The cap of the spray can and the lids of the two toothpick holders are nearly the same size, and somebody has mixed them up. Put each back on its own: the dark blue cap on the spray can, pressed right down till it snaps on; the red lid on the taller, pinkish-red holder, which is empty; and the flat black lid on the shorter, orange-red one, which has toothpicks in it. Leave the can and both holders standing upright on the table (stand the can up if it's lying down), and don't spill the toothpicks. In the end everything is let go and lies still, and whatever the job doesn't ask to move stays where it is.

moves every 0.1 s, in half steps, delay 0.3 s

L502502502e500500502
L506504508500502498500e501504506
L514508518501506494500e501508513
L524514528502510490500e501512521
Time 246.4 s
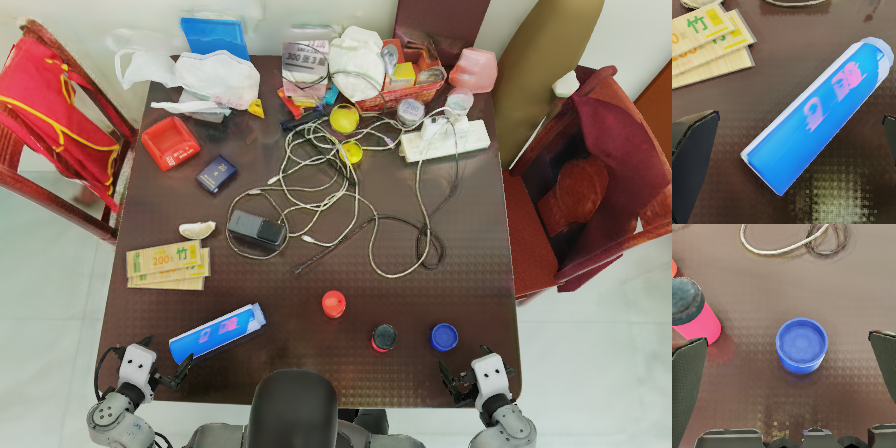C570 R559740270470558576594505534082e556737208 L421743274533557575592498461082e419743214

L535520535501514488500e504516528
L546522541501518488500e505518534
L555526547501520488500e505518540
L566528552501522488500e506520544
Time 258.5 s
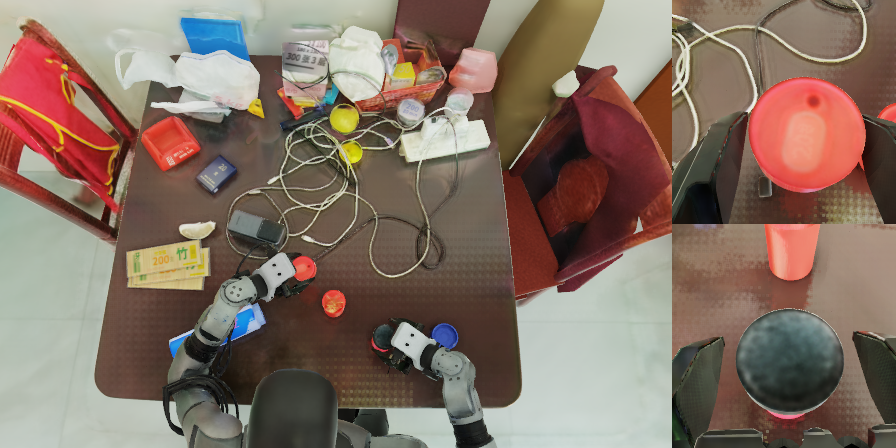C570 R524761283429556542551501586065e561735218 L484749315575547546550506413053e428742261

R498500500500500500460
R498500500500500500460
R498500500500500500460
R500500500500500500460
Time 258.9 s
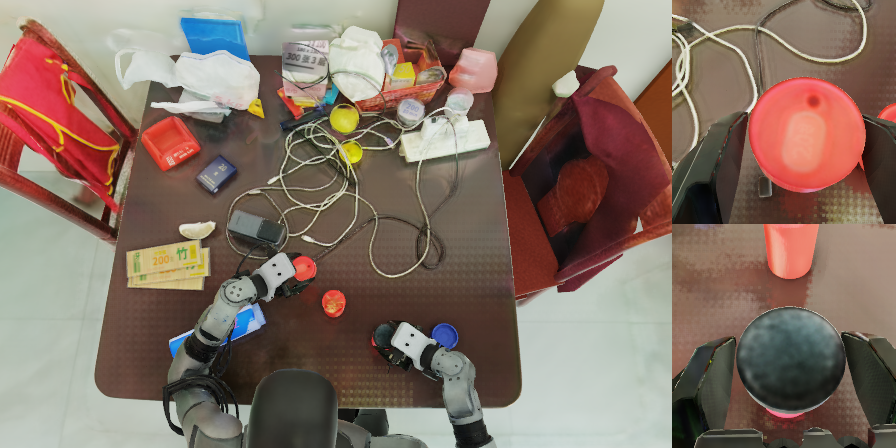C570 R524761283429557542551501586053e561735218 L484749315575547546550506413053e428742261

R500492500
R500484500
R502472502
R500464502
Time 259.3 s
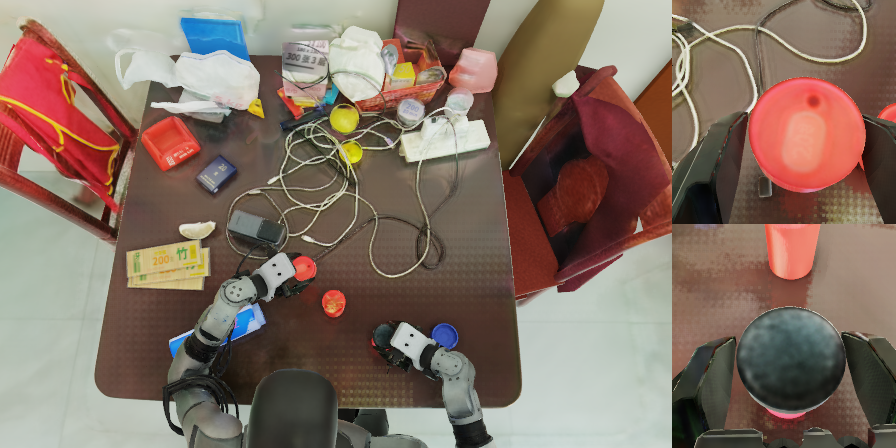C570 R524761283429557542551501586053e561735218 L484749315575547546550506413053e428742261

R500462500
R500472500
R502472500
R502470500
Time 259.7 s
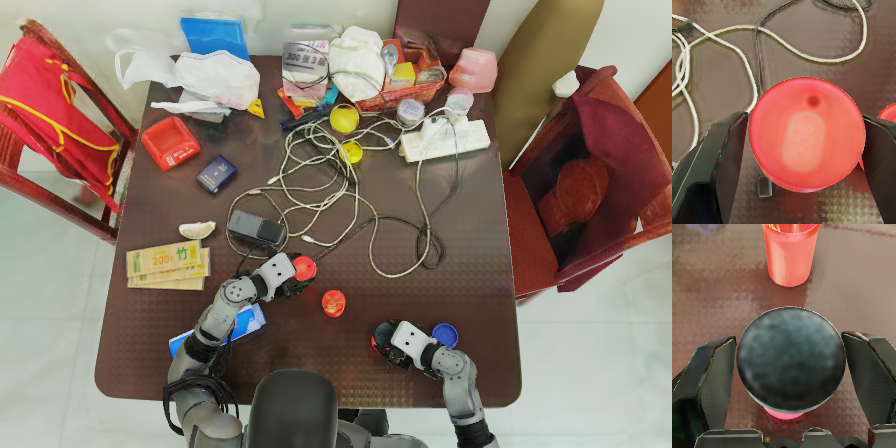C570 R524756283429557542551501586053e562734219 L484749315575547546550506413053e428742261

R502464500
R502468500
R502480500
R502490500
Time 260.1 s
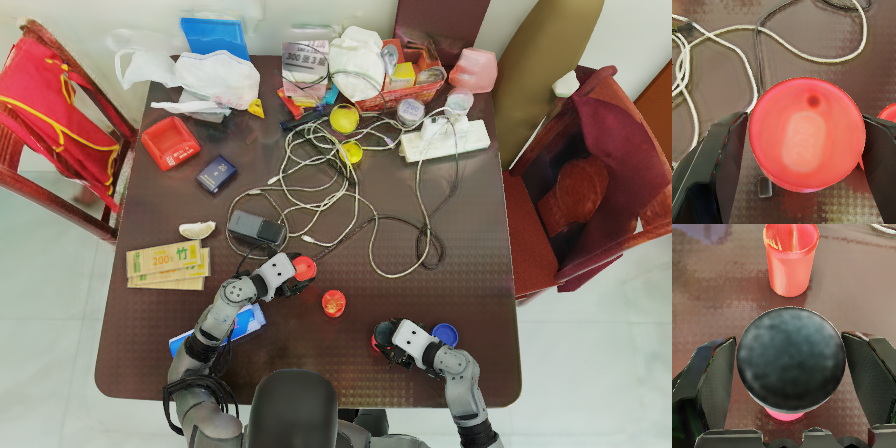C570 R524752283429557542551501586053e563733220 L484749315575547546550506413053e428742261

R502496500
hold
hold
hold
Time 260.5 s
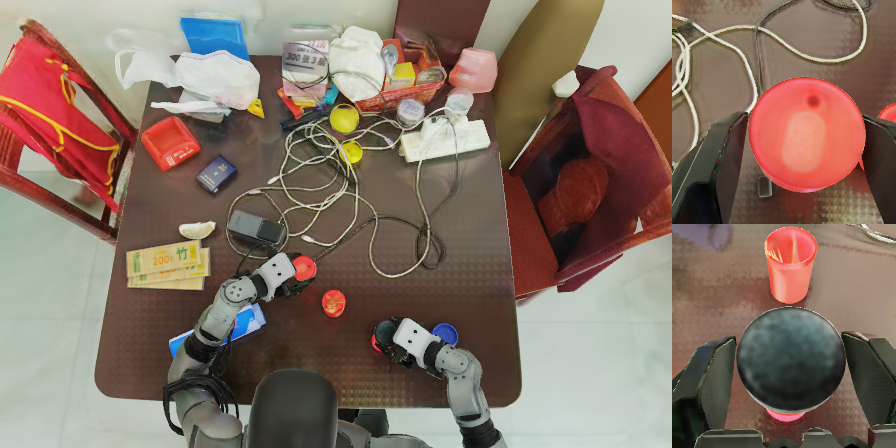C570 R524750283429557542551501586053e564732220 L484749315575547546550506413053e428742261

hold
hold
hold
hold
R497502505e499504504
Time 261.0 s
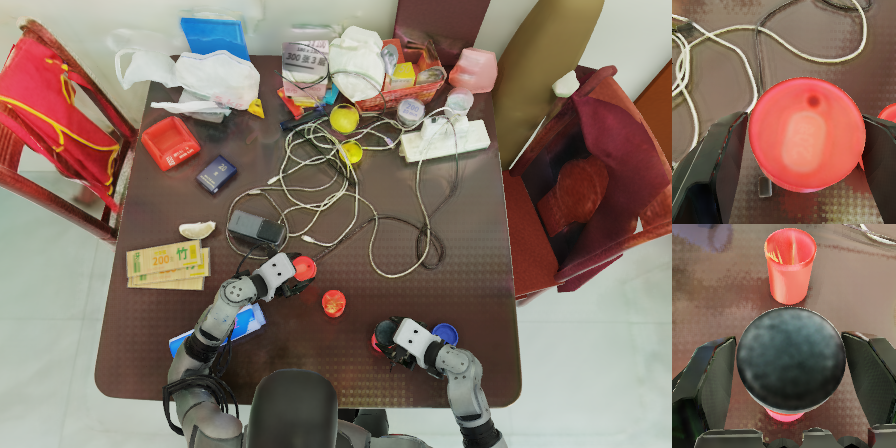C570 R524749283429557542551501586053e564732221 L484749315575547546550506413053e428742261

R490506516501500504490e496512518
R477516530501496506490e491522533
R464526541498494508490e485528550
R450534548497490503490e481530565
R440540546496486501490e476526572
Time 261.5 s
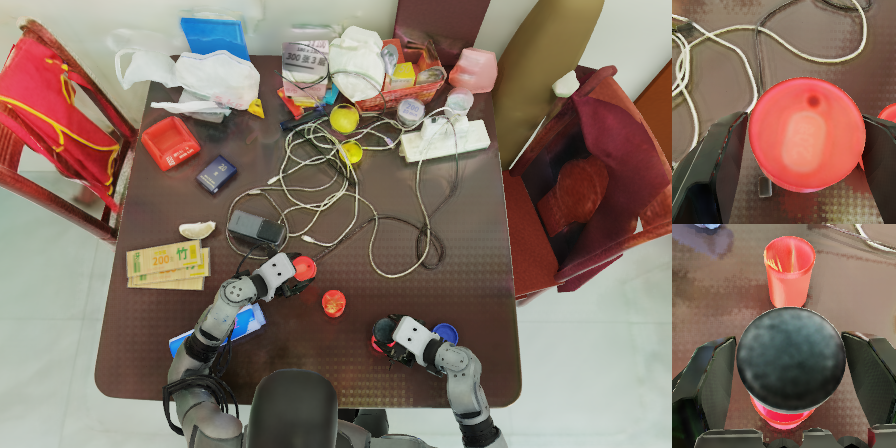C570 R523749284427555542550501586053e563733223 L484749315575547546550506413053e428742261

R435544541495482495490e473520574
R437542535496482491490e473512568
R445536527498484489490e475508556
R462528514498488491490e483504537
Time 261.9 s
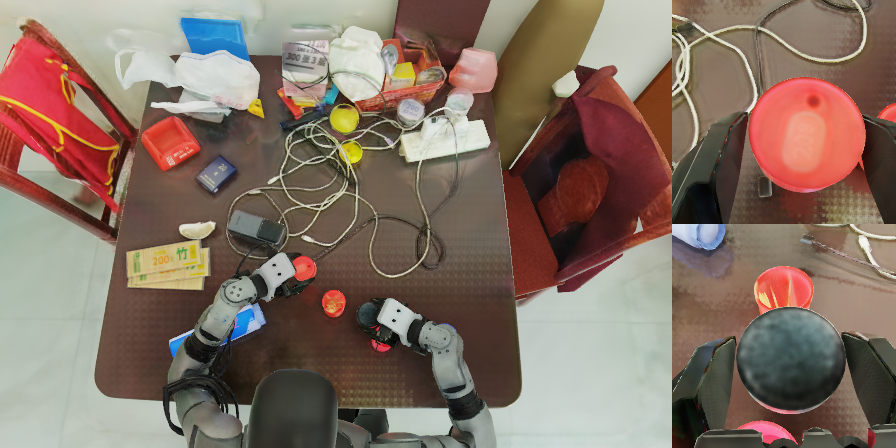C570 R514752293423552536544502590053e560737234 L484749315575547546550506413053e428742261

R480518506499494494490e492502519
R491508502
R496500501
R495498503
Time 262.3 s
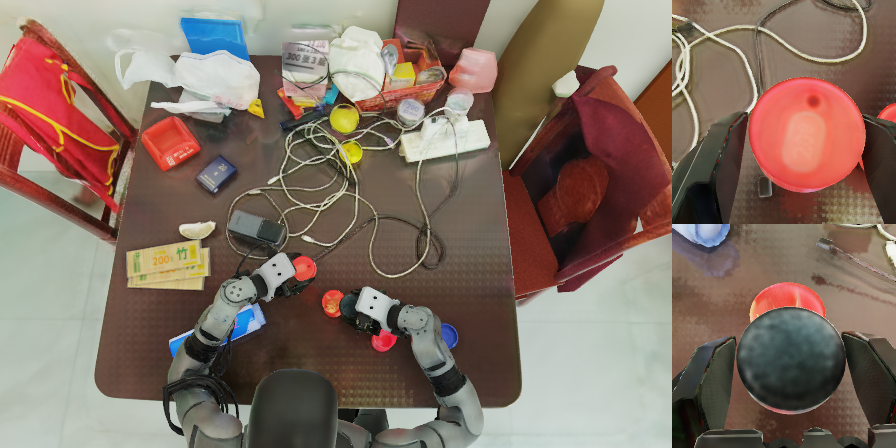C570 R506757297422556529536502593053e556738243 L484749315575547546550506413053e428742261

R495498503
R495498503
R496498501
R498498502
hold
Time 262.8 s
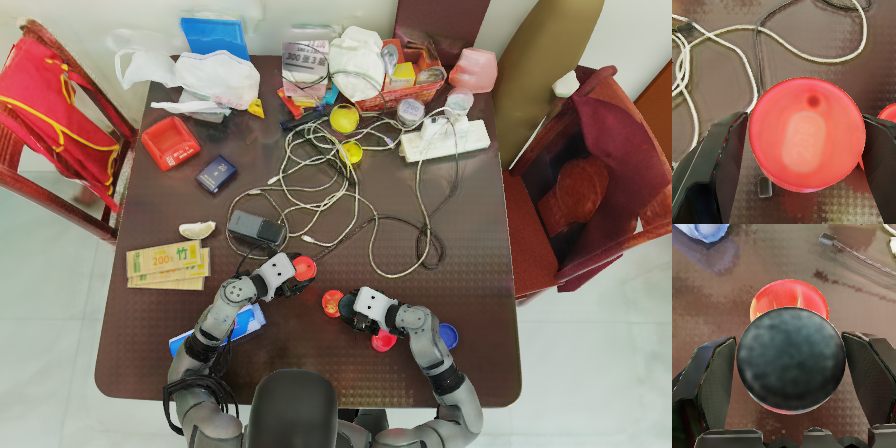C570 R505758298423557528536502593053e556738243 L484749315575547546550506413053e428742261

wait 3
R493500503502500509490
R487502505507500516490
R482504508509500525490
R485502513513502525490
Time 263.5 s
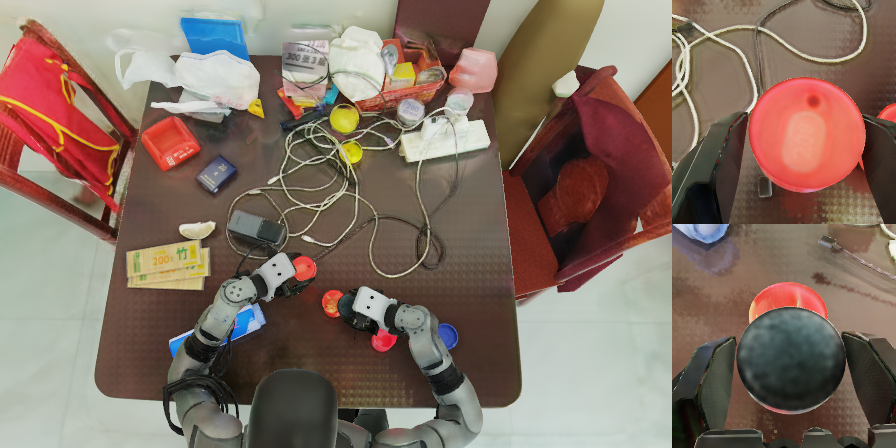C570 R505758298422555529535501594053e556739243 L484749315575547546550506413053e428742261

R489500512510502521490
R492500510510502519490
R490502510510502519490
R492502506507500514490
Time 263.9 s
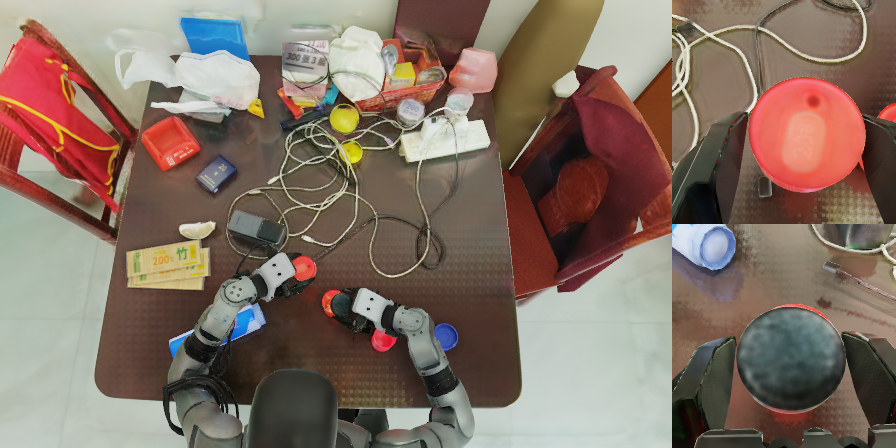C570 R501759299415544531535502594053e553743241 L484749315575547546550506413053e428742261

R495504505503500507490
R496508501
R494508501
R494506499
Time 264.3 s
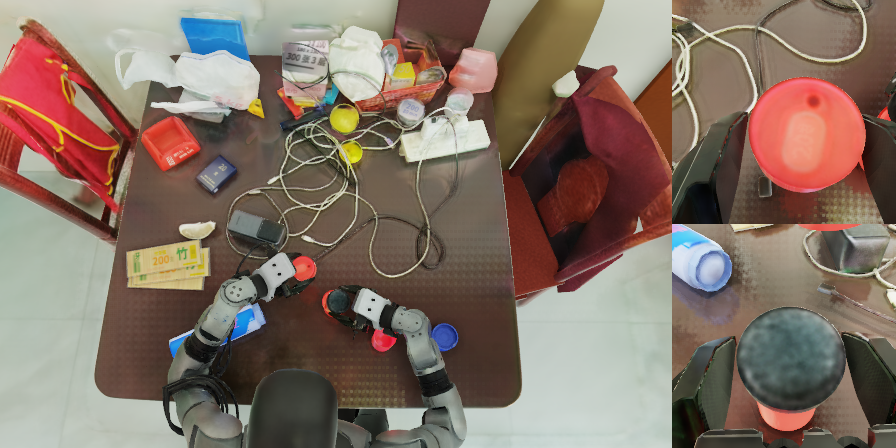C570 R500759301412534534536500593053e551745240 L484749315575547546550506413053e428742261

R494504499
R492502500
R489502502
R489502502
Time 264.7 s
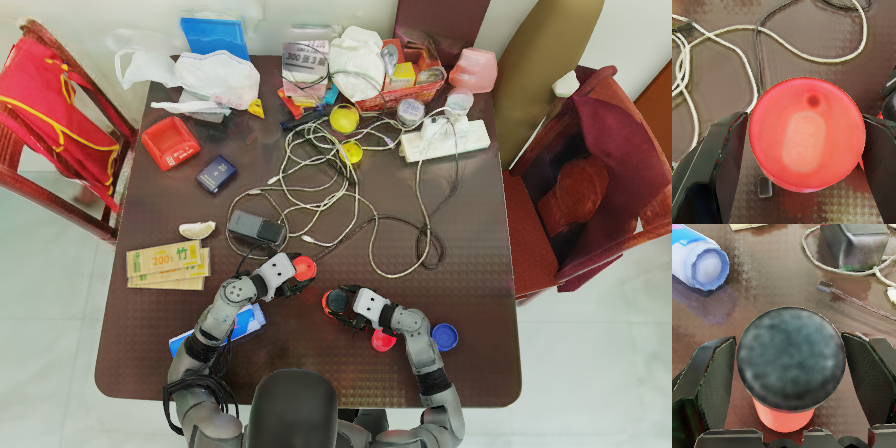C570 R499760301412534533536500593053e550746240 L484749315575547546550506413053e428742261

R490502500
R490502500
R492502500
R494504501494500488490
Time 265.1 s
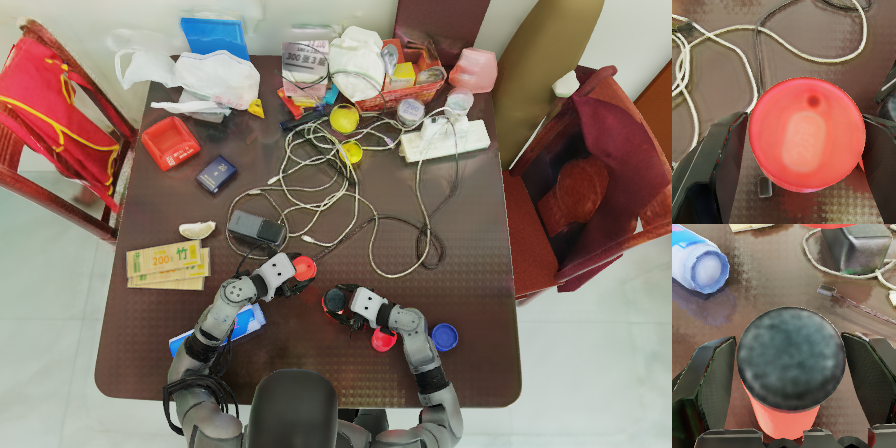C570 R498760301412533533535500594053e549746241 L484749315575547546550506413053e428742261

R496508499489500475490
R497512495487500468490
R499516494485500468490
R501514494488500479490
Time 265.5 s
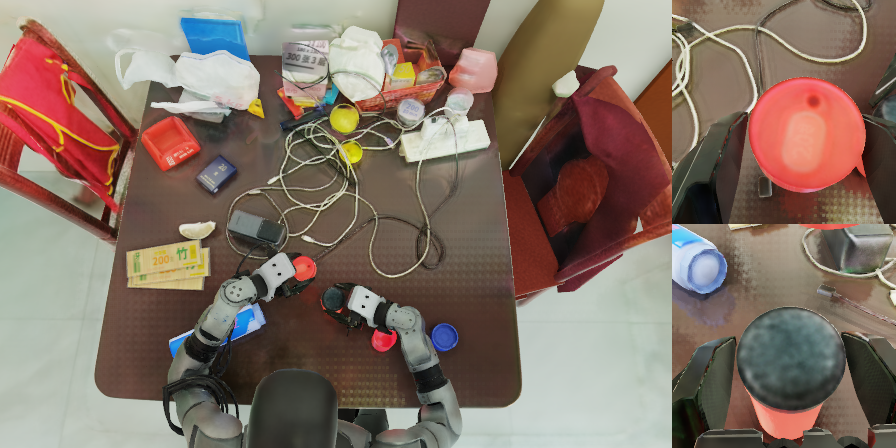C570 R497760302414539533535500593053e549745243 L484749315575547546550506413053e428742261

R503514495491500484490
R503514495493500486490
R503510497494500488490
R502508498497500493490
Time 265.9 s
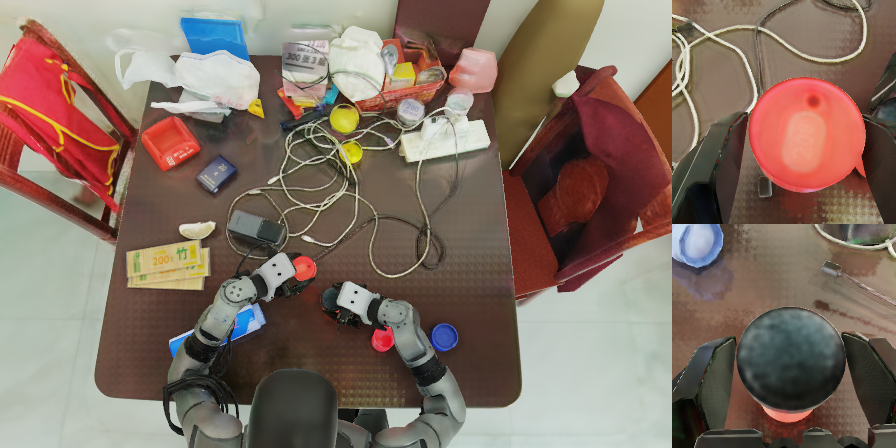C570 R496762302420552530535500594053e550742247 L484749315575547546550506413053e428742261

R502508498
R502504498
hold
hold
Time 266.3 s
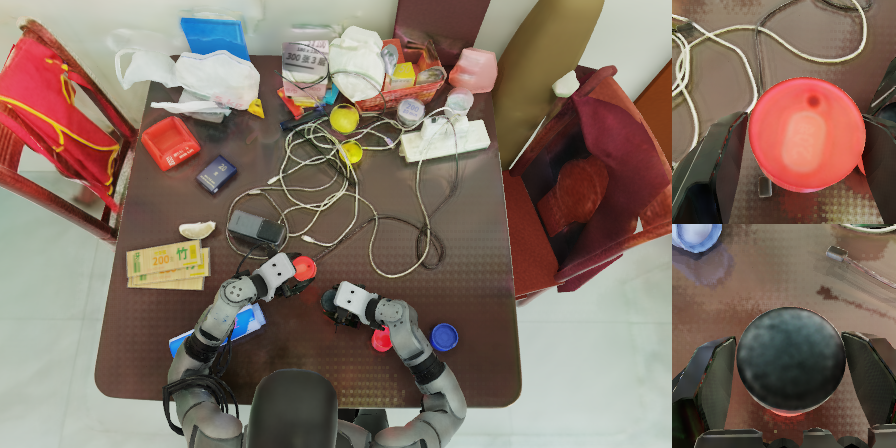C570 R496763301423557528535501594053e550742248 L484749315575547546550506413053e428742261

R502504498
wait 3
R500502500498500500517
R500500500498500500517
R500500500498500500514
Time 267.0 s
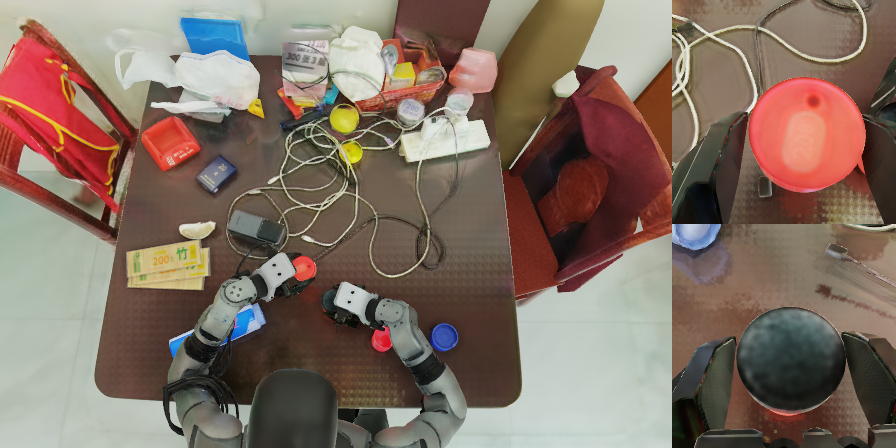C570 R497763301423557528535500594053e550742248 L484749315575547546550506413053e428742261

hold
hold
hold
hold
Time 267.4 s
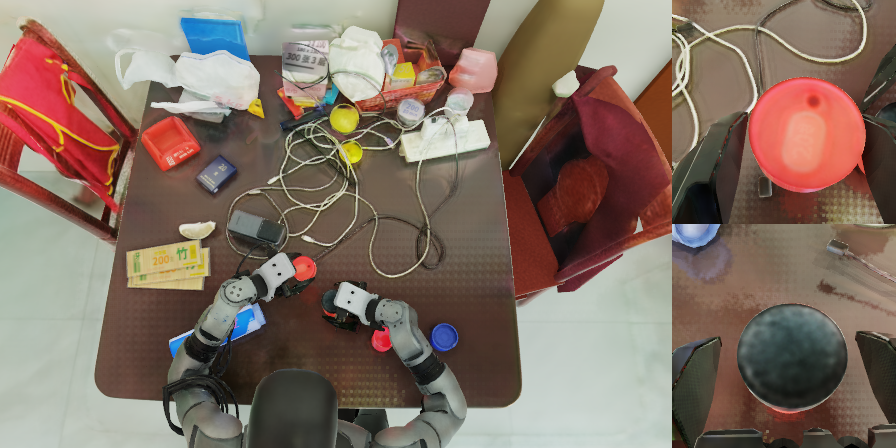C570 R497764301423558528535501594068e550742248 L484749315575547546550506413053e428742261

R504488499500502500514
R509478498500502500514
R511466496502500502508
R509462496
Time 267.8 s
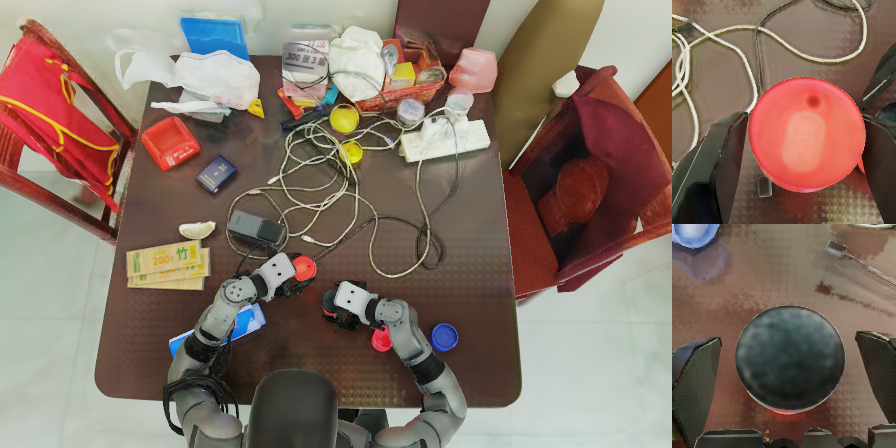C570 R497764301424558528535501594071e550741248 L484749315575547546550506413053e428742261

R507468495
R503480497
R500490498
R500494500
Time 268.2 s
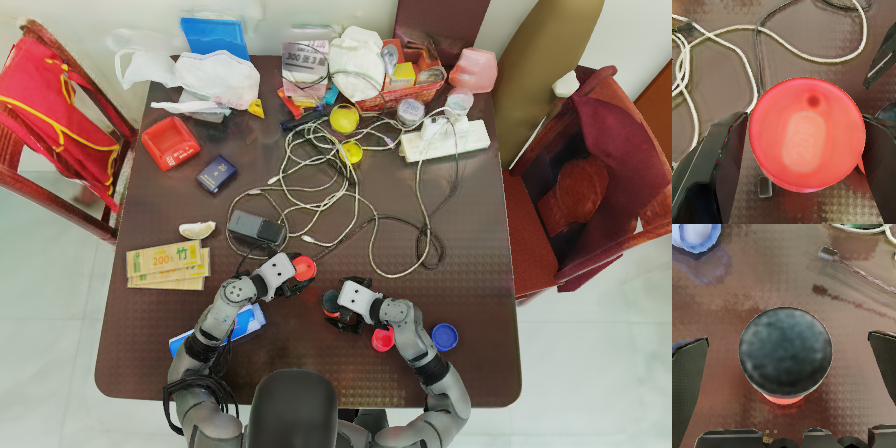C570 R499759301424558529536500593081e552740249 L484749315575547546550506413053e428742261

R500494500
R500496500
hold
hold
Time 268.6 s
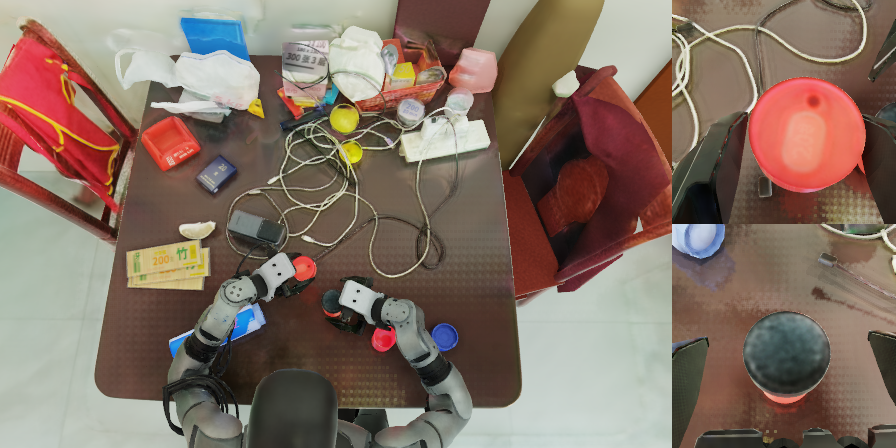C570 R499758301424558529536500593081e552740249 L484749315575547546550506413053e428742261

hold
R508500500498502502500e503500495
R535502500493508511500e511502478
R570502499489516522500e523504452
R607498497491524531500e532502431
R632484495496528534500e534494422
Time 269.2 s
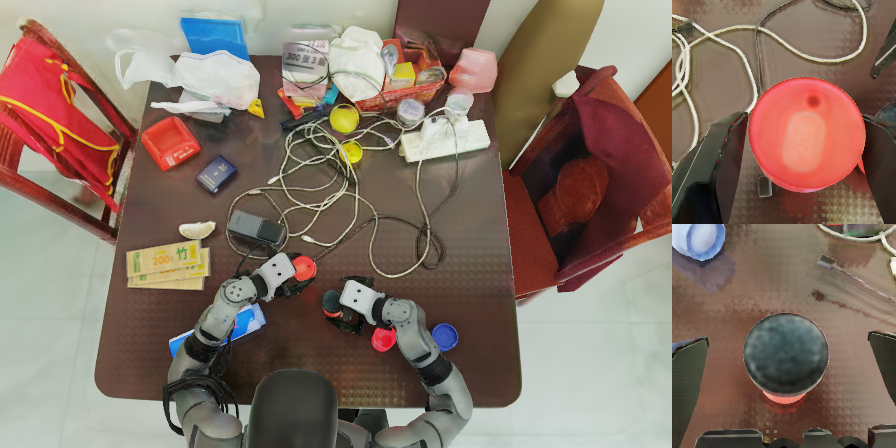C570 R500757301423557529536501593081e553739247 L484749315575547546550506413053e428742261

R648472488506530530500e532486419
R646464481513530523500e527480426
R624462479517526516500e520480437
R586466484514516509500e513484460
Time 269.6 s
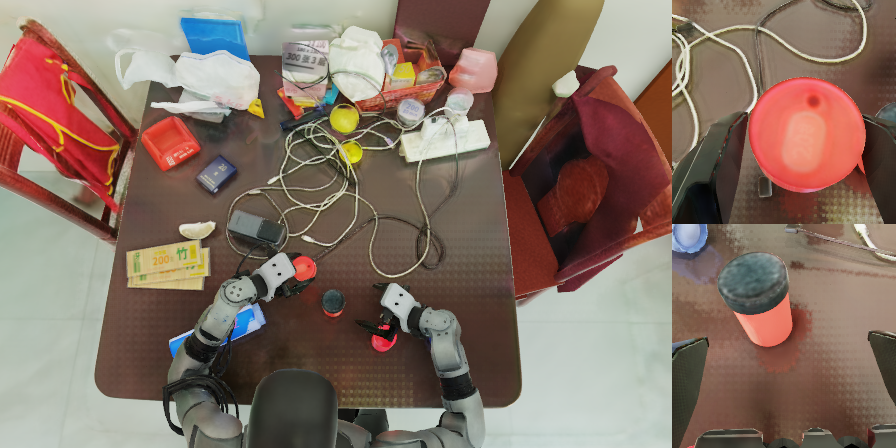C570 R519759298419547536548515587081e558739237 L484749315575547546550506413053e428742261

R543478493509508504500e506492483
R517490498
R507498497
R503502497
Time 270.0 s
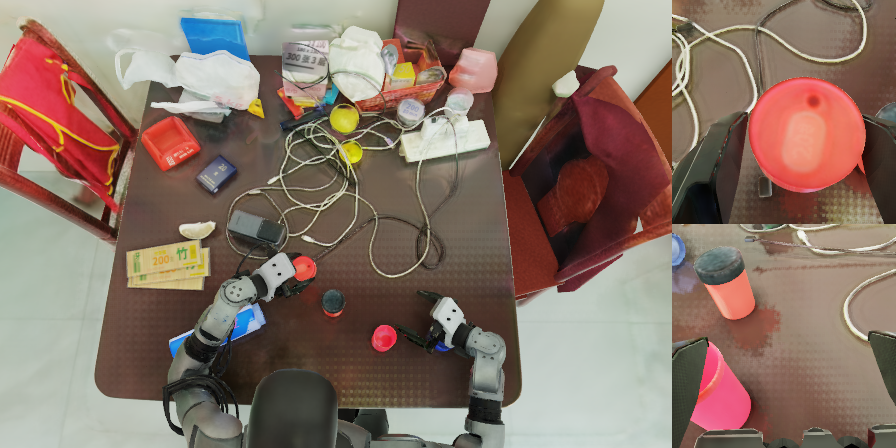C570 R538754295421537550557514581081e561736227 L484749315575547546550506413053e428742261

R503502497
R503504497
hold
hold
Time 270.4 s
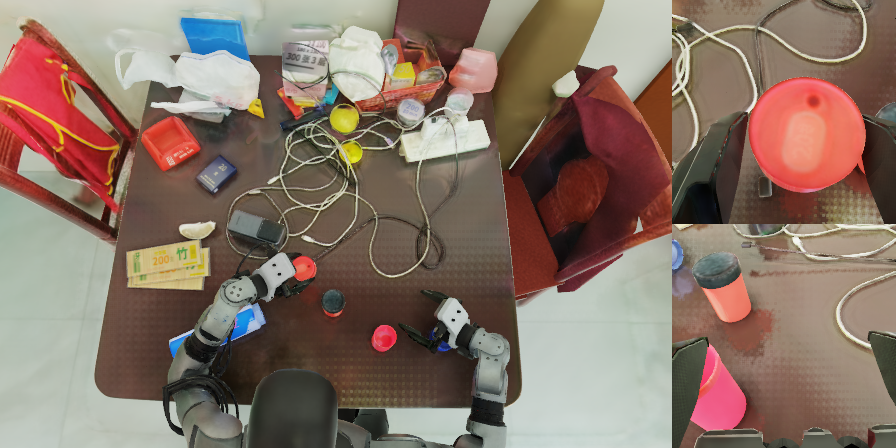C570 R539753295422536551558513580081e561736226 L484749315575547546550506413053e428742261

hold
L524506483498508502490e509504504
L581520438491530504490e534512514
L645532377484558509490e564518525
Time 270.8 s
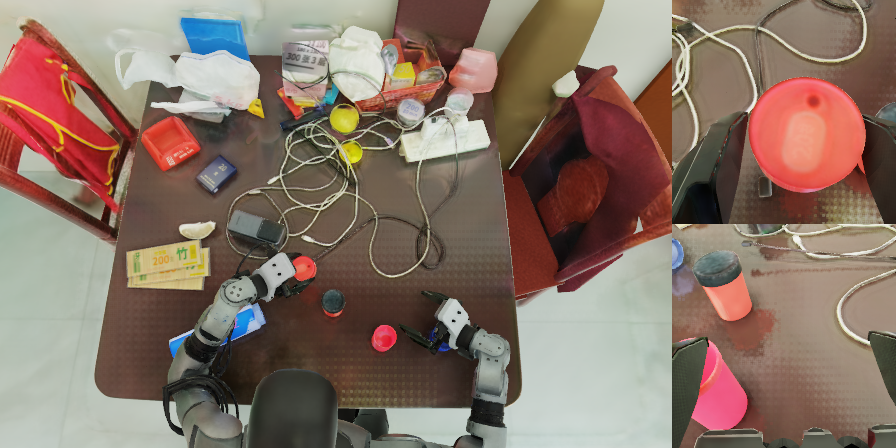C570 R539753295422536551558513580081e561736226 L484749315575547546550506413053e429742261

L668534327484576515490e586518528
L644530315490576518490e585512523
L590522356496558518490e562506514
L538516422499530512490e532502505
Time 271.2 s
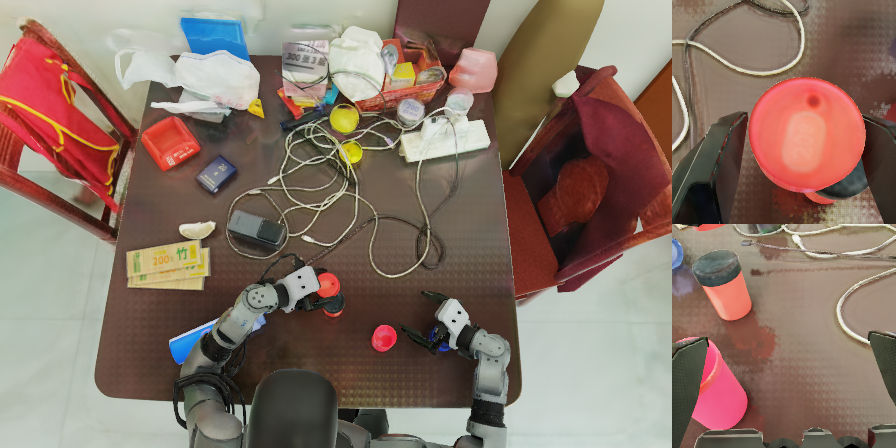C570 R539753295422536551558513580081e561736226 L505752298584551520523500403053e437744264

L510510472501510506490
L502504492
L503502497
L503502497
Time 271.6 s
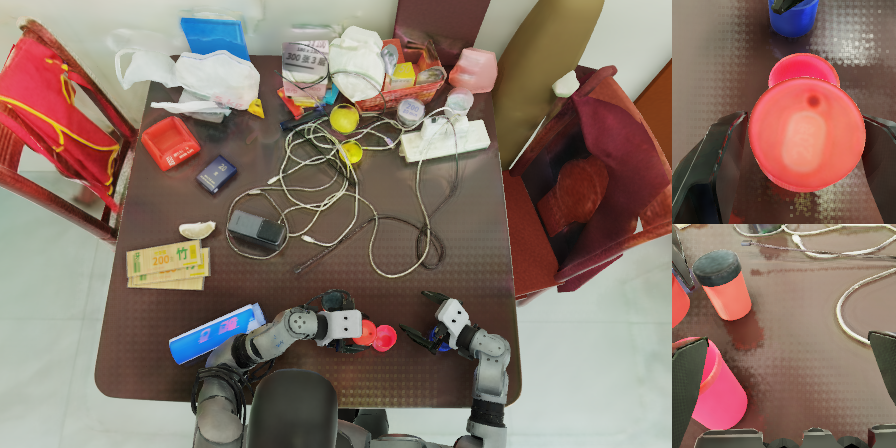C570 R539753295422536551558513580081e561736226 L515755281582557499499500400053e446745267

L503502497
hold
hold
hold
hold
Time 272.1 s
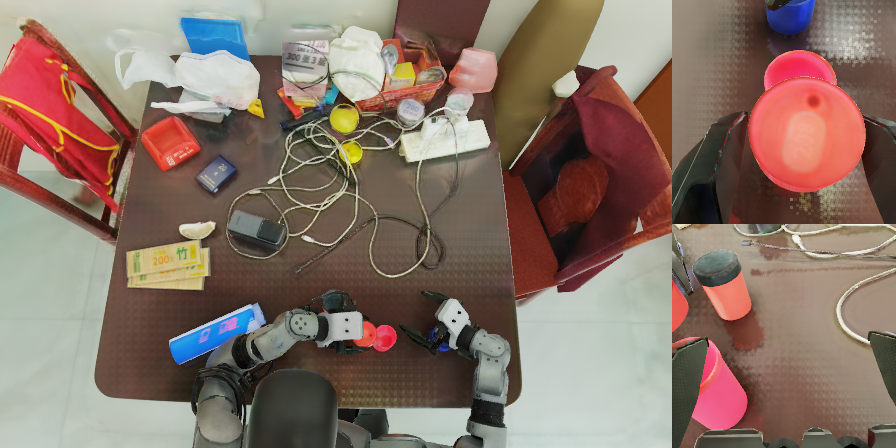C570 R539753295422536551558513580081e561736226 L515755281582558499499500400053e446745266

L510500500498500491490
L518500500498500481490
L528502502500500473490
L532502503501500469490
L528500504501500476490
L524500503501500478490
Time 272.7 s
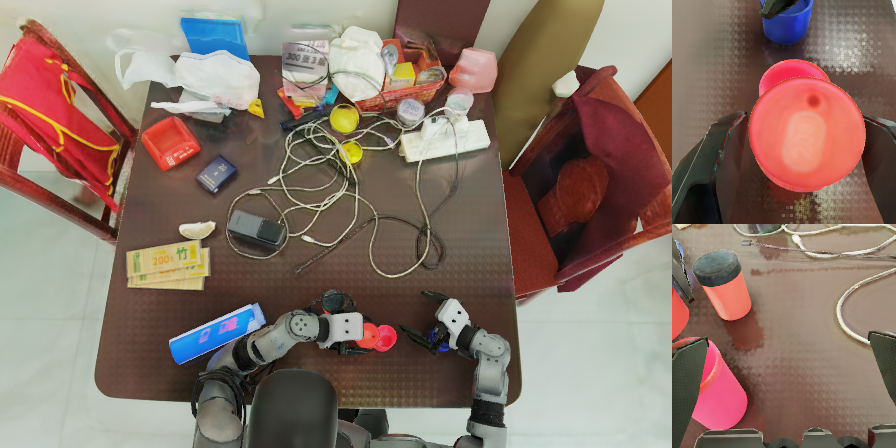C570 R539753295422536551558513580081e561736226 L517755280585552498499498400053e446747264

L524500501501500478490
L518500500502500484490
L512504501502502492490
L508508500
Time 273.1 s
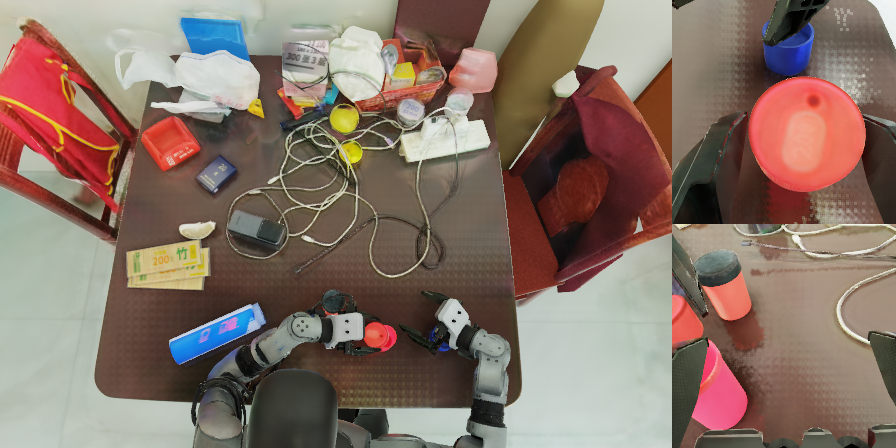C570 R539753295422536551558513580081e561736226 L522756281593537499499498400053e445751259

L509510498
L509506496
L509504498
L513504499
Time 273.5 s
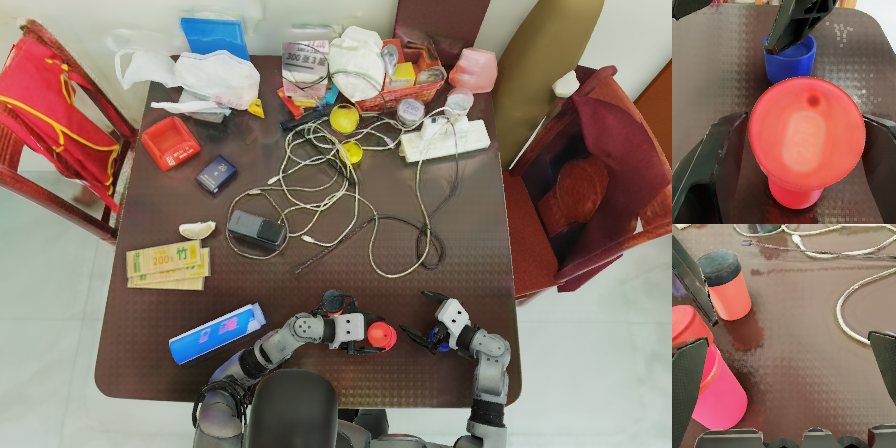C570 R539753295422536551558513580081e561736226 L524757281594534499499500400053e446752258

L513502499
L515500499
L511504498501500515490
L506508499500500527490
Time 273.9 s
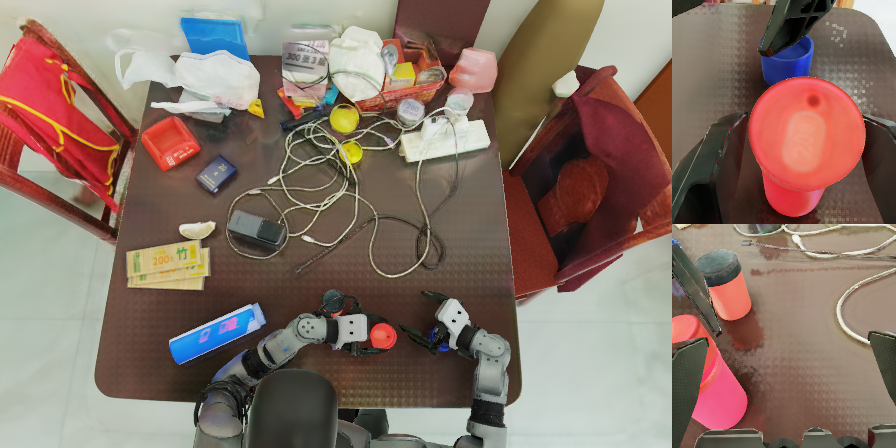C570 R539753295422536551558513580081e561736226 L526758280594534498498499400053e448752258

L500514498500500537490
L497516495498500536490
L497516493497500530490
L495516493497500522490
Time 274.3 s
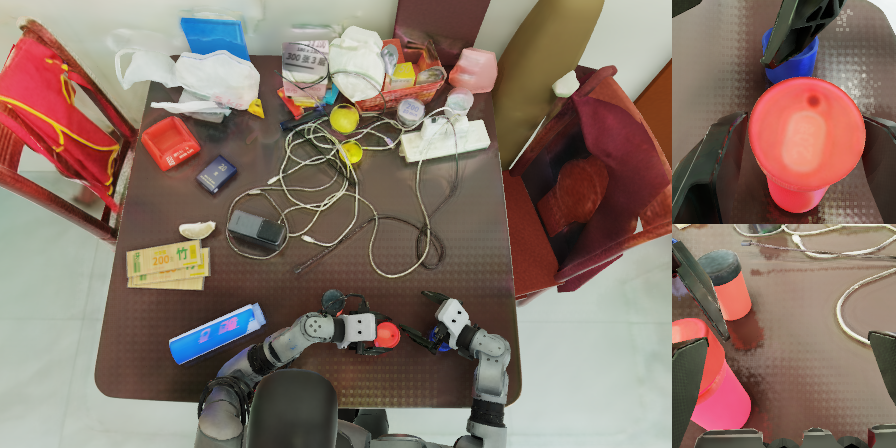C570 R539753295422536551558513580081e561736226 L527758281589545499499501400053e451750262

L497512495497500514490
L498510498498500508490
L500508498
L500508498
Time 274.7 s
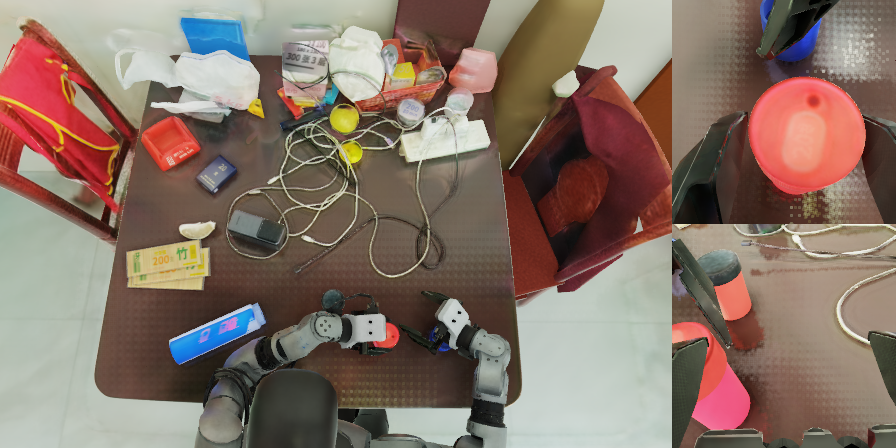C570 R539753295422536551558513580081e561736226 L527760281583556499499500400053e454747265

L500508498
L500506500
L500508500
L500510502
